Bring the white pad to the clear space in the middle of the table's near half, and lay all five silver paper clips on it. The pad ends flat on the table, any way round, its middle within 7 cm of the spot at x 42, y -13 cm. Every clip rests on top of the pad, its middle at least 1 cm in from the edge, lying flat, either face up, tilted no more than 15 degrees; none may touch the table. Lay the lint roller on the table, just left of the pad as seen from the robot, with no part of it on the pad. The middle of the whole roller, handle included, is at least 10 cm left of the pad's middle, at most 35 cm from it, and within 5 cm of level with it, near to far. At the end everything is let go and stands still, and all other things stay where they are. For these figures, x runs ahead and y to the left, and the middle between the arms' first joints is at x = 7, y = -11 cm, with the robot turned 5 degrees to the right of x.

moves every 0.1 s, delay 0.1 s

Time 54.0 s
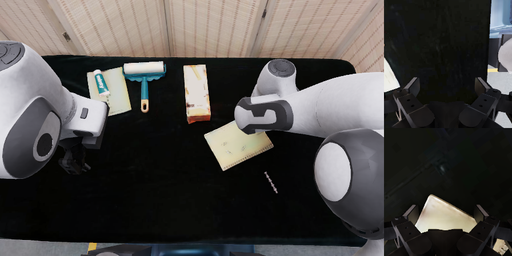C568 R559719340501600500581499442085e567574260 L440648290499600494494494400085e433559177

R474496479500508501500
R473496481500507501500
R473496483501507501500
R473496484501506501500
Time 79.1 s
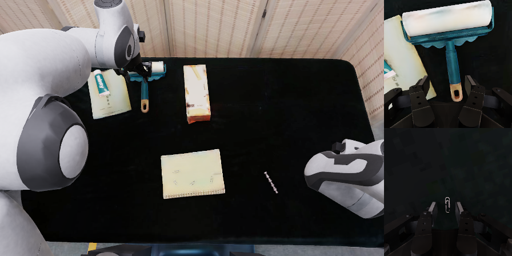C568 R613715284500600500595500469030e578558233 L451697374500600498600500496055e440577271

R504505502 L502515517501490500500
R504504502 L502515514501491500500
R504504502 L502515513501491500500
R504504502 L502516512501491500500
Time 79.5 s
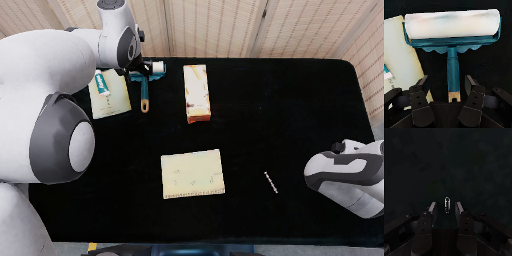C568 R613715284500600500595500469029e578559233 L451699376500600498600500503055e441580273

R504504502 L503514512501493500500
R504504502 L503511511501495500500
R503503502 L503509510501496500500
R502503502 L503507510502497500500
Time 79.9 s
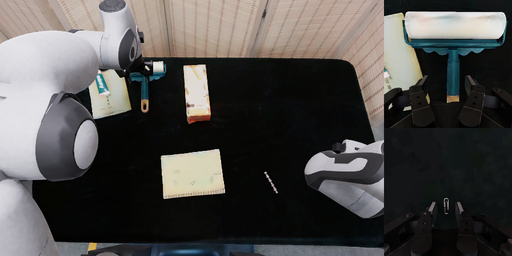C568 R614716284500600500595500470029e579559234 L451701377500600498600500507055e441581274

L502506509502497500500
L502506509
L502506508
L502506508
